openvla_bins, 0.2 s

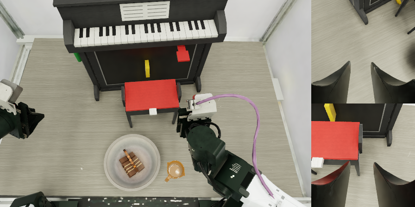R 93 20 649, -13 -77 63, 99 -11 6, 40. L -342 28 622, 35 -49 80, 91 38 -16, 35. Camera 826, 2 -43 -90

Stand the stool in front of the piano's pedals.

128 128 128 128 128 128 118 128 128 128 128 128 128 103
